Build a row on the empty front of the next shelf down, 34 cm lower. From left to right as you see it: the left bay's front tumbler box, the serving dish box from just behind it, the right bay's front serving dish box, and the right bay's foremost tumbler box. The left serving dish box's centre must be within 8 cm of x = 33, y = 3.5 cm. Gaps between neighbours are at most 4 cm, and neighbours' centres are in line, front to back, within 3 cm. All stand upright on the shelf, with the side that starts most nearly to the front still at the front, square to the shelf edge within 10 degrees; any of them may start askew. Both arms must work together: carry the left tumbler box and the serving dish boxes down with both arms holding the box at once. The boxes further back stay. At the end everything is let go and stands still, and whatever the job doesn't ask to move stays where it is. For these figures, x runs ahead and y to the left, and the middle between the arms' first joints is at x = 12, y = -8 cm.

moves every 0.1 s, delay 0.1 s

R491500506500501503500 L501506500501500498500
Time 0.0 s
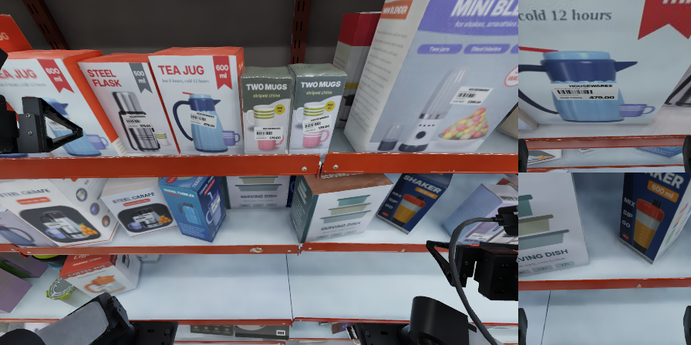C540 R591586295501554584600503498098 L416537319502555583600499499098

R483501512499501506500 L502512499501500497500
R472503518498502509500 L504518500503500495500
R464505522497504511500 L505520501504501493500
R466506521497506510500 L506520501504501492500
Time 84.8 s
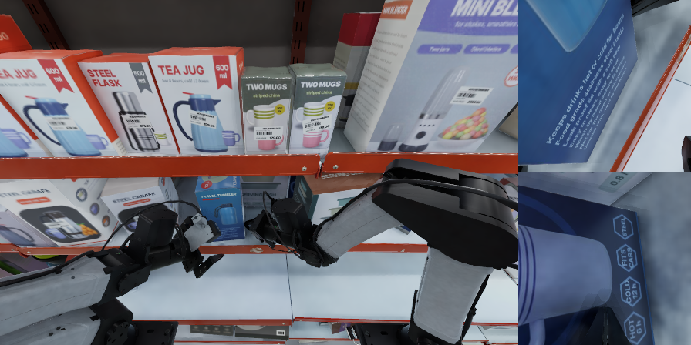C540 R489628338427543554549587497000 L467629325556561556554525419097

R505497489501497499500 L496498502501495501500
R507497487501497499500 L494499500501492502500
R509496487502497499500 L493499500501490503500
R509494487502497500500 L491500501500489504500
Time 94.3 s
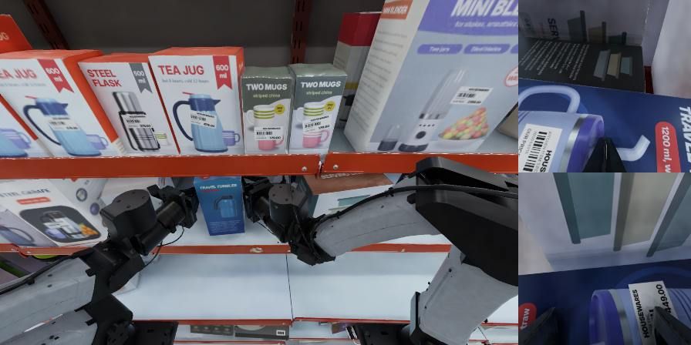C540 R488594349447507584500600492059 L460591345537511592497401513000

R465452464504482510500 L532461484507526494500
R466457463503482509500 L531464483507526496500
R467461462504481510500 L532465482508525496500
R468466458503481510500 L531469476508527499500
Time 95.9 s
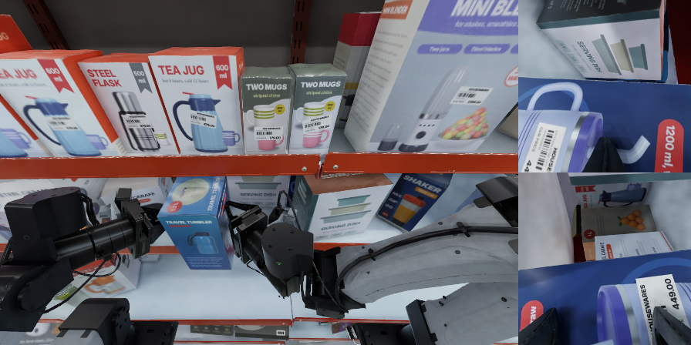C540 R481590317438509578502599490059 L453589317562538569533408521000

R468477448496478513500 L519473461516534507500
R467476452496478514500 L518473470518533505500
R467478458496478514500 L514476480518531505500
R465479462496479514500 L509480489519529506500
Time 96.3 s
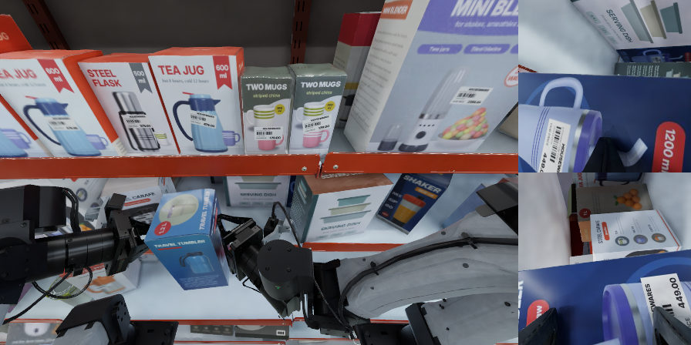C540 R478591310434510574503599489059 L450591307563554555552417522000

R462483463496478514500 L505485496520529506500
R460486463496477513500 L501491499520528506500
R457490464496477513500 L498501500519528505500
R454493465496477513500 L496510500518528505500
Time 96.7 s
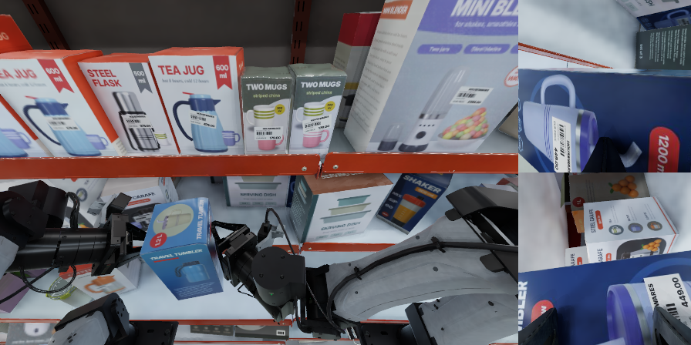C540 R474596309430510571501599488059 L447595304566564540565425511000

R452498466496477513500 L493516502517528502500
R452500466496477513500 L492522502515528499500
R459494467496478513500 L499515501513522495500
R461493468497479513500 L500515500512520488500
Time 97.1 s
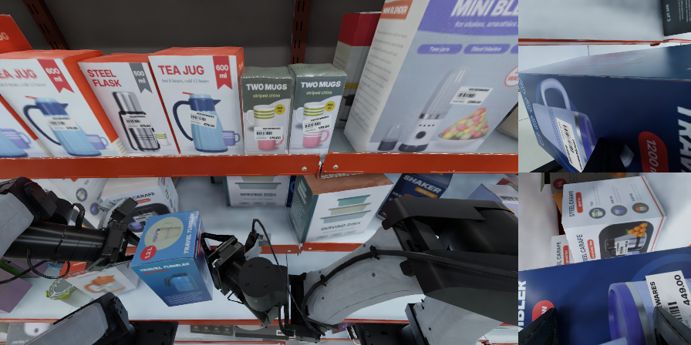C540 R467605307426510566501599486059 L440604303568570523573432491000

R461493470497480513500 L499516501511519482500
R460497472498480512500 L496519502509518476500
R462496473498481512500 L495518502510517474500
R463496474499482512500 L496518501511512472500
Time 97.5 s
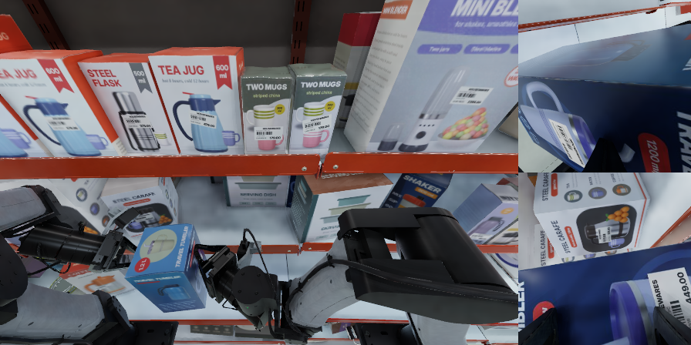C540 R461614305421510561501599485059 L434612302579560506560423478000

R463497475499483512500 L496520501510509471500
R465493475499483512500 L497517502509504475500
R467489475499484512500 L499513503508500479500
R469486474499484512500 L501510503507496482500
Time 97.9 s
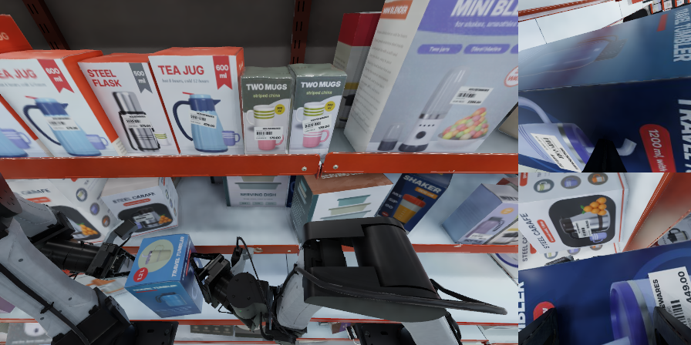C540 R457623305419510557501599484059 L430621302593538498536411472000

R469487475499485512500 L501511503505495483500
R467494475499484512500 L500518500504488484500
R464500475499484512500 L499525497502481485500
R463503475499485512500 L499528496501478485500
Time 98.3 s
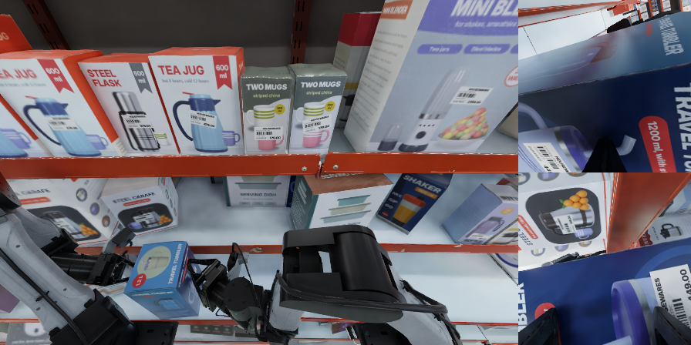C540 R454631305417510555501599484059 L427630302596526504526408470000

R464502477499486512500 L501525495499478483500
R467497479499488512500 L502518497499484482500
R468492479499488512500 L502513500499489481500
R469490477499489512500 L503512501501493482500
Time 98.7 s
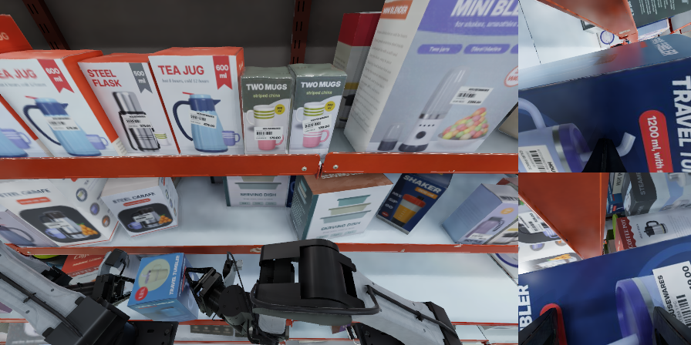C540 R449643305416510553502599484059 L423642301596514523520405475000

R470489477499489512500 L504512500501494481500
R468495478499490512500 L504518501502494483500
R466499478498492512500 L503524502503495484500
R464503479498492512500 L503528502504495486500
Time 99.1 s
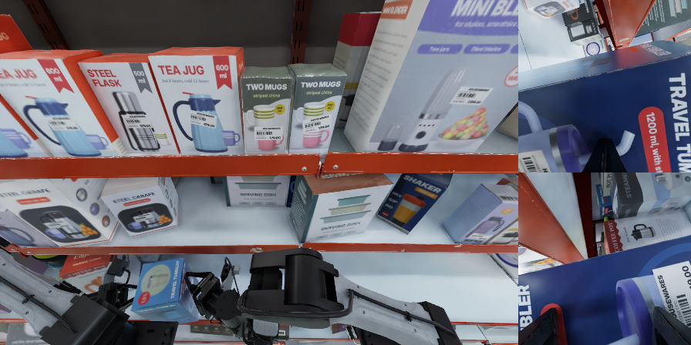C540 R447653306417511554503599484059 L420652301596501528509404475000

R466500486498496513500 L507527507504493490500
R468498493498499513500 L511527512505491495500
R469487492498498514500 L513517512504493496500
R470478499499497514500 L515510522502492498500
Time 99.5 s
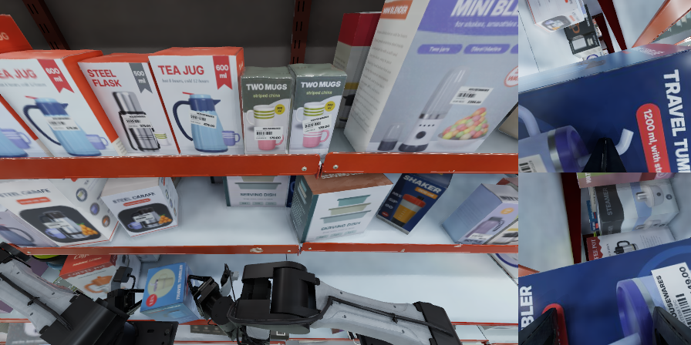C540 R445666310422511561502599484059 L418665304594496534506405471000

R469472506499495514500 L516505531500492499500
R467474509500495514500 L517511534500489501500
R464478505500493514500 L517517533500486503500
R461486490500490514500 L516525523500486503500
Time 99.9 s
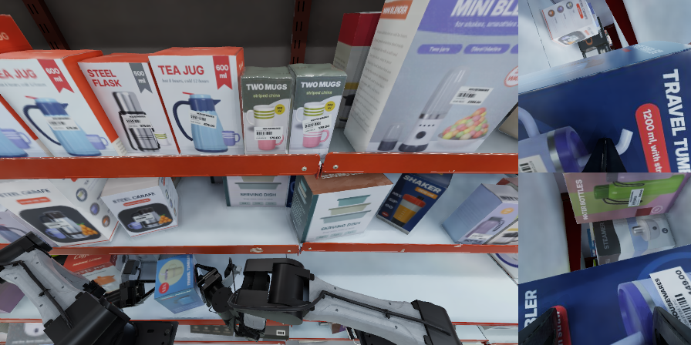C540 R447671322430511570500599485059 L420670314592500540514406468000

R458490479500488513500 L515529516499487502500
R460493470500486512500 L516527507498491501500
R461493465500485511500 L516522500498494499500
R463487464499484509500 L515509497497497497500
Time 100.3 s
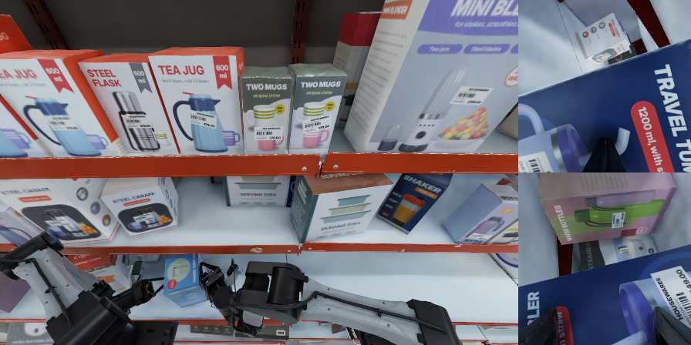C540 R447681328434511575500599485059 L420680320584507553529410466000

R467490462498483506500 L517504493498502498500
R477496466497486503500 L510501495499501499500
R484501471497489502500 L504499499500498499500
R490505474498491500500 L499499503501496500500
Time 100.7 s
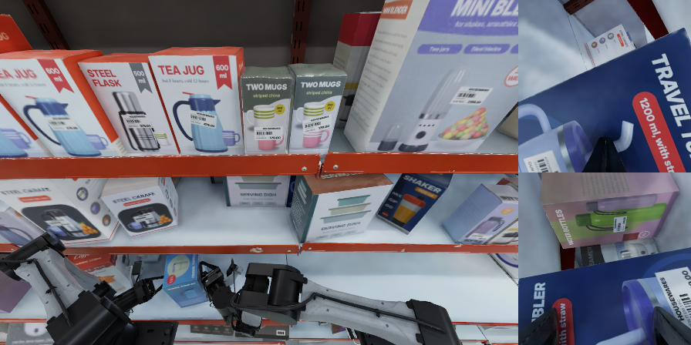C540 R447681328436510576499599486059 L419682322581508557532411467000

R493506476498493500500 L497498505502495501500
R498505476498494500500 L492497504502494502500
R502504477499496500500 L489496503502493502500
R505504477499497500500 L487494503502493502500
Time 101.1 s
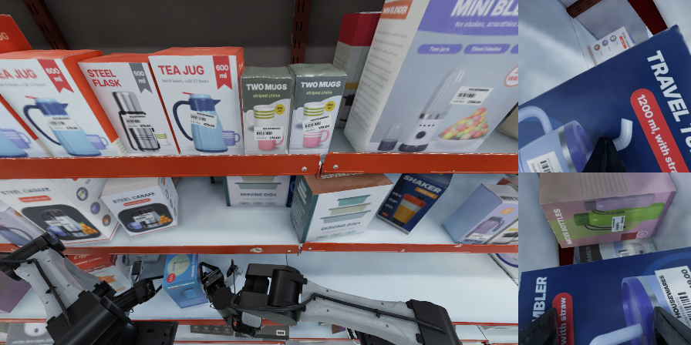C540 R447682327435511576499599486059 L418683323580508559534412466000

R506502481500498500500 L486493504502493502500
R509501486500500499500 L485492504503493503500
R510501491500502499500 L484492505503493503500
R511500494 L483492505503493504500
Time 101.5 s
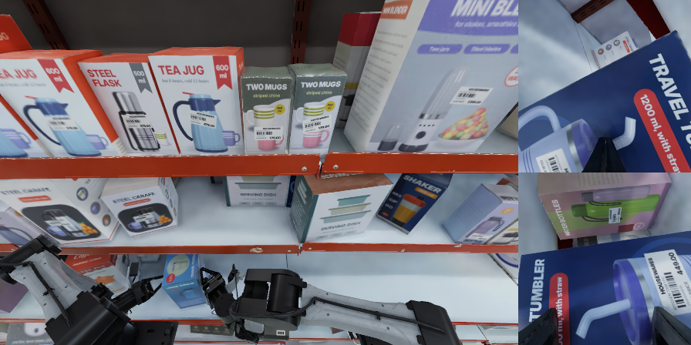C540 R448683323434511574500599486059 L416683323578509562536413467000

R511497496501504500500 L484492505503493504500
R509497496501503500500 L487492505503494503500
R506496496 L491492504502495502500
R504497496 L493492503502495501500
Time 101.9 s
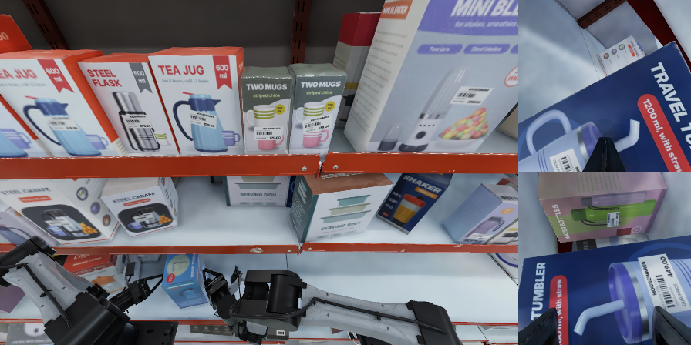C540 R451683323435510575500599486059 L414683323576510564539414467000

R503497496 L493492503502495501500
R503497496 L493492503501496501500
R503497496 L494492503501496501500
R503497495 L494492503501496501500
R503497495 L494492503502496501500
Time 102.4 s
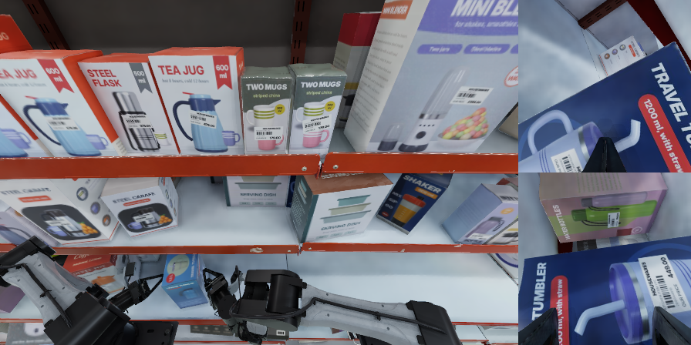C540 R451683323435511575500599486059 L413683323576510564540414467000

R502496496 L494492503502496500500
R501495498 L494492503502496501500
R501496498 L494493503502496501500
R501496498 L494493503502496501500
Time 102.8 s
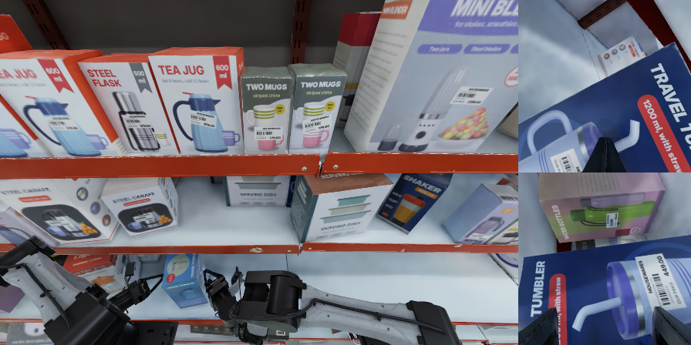C540 R451684322435511575501599486059 L413683323576510564539414467000

R501495498 L494493503502496501500
R501495498 L494493503502496501500
R501495498 L494493503502496501500
R501495498 L495493503502496501500
R501495498 L496495503501497501500
R499495499 L497497502
R498494499 L498499501
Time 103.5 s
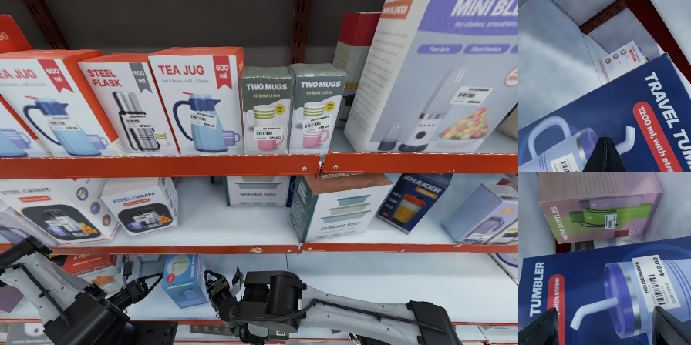C540 R452684322436511576501599486059 L412681324574510566541415467000

R497494500
R497494500
R492499499500500499500 L512502503500498498500
R487503497500499497500 L524505506500497496500
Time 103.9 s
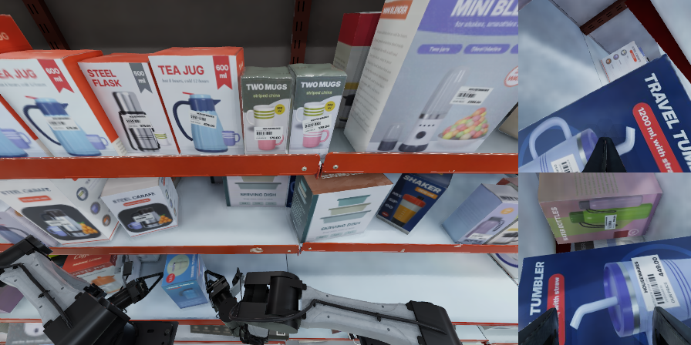C540 R452684322436511576501599486059 L412681324574510567542415467000

R477499490500495499500 L530505503498500494500
R470492484500492502500 L533505498496503492500
R473489484500490504500 L525505493495503493500
R478488485499490504500 L518504491496505495500
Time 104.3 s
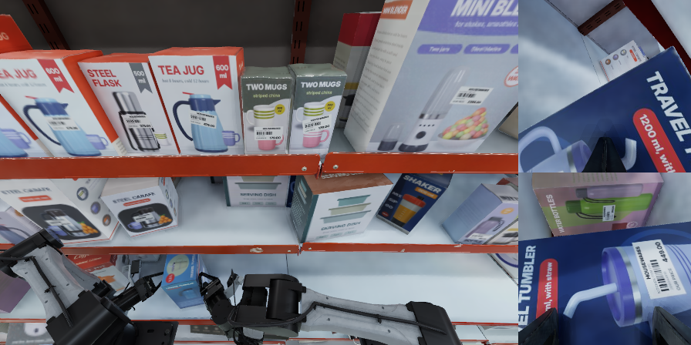C540 R448684320435512575503599486059 L417682326574509567542416465000

R479489482499490505500 L519503490495505496500
R480490477499492506500 L520503491495504496500
R480490476499493506500 L521503491495504496500
R480490475499493507500 L521502490495504495500
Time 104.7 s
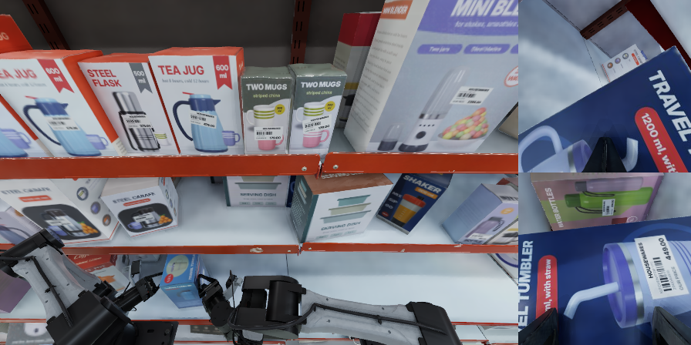C540 R447684318433512574503599486059 L417682326572509569543416466000

R481490479499494507500 L521502490495505496500
R484490485499496507500 L521502490495506496500
R495495498499500505500 L513501494496504497500
R503499507499504503500 L507500497498502498500
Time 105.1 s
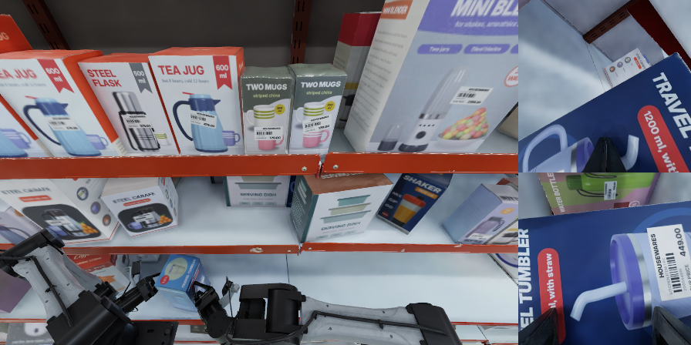C540 R444683312431511572502599487059 L418683327570509571544416467000

R508502512499506501500 L503499500499501499500
R511505514499507501500 L499499502500500500500
R511505512499506501500 L499499502
R512504509499505500500 L496498502500499500500
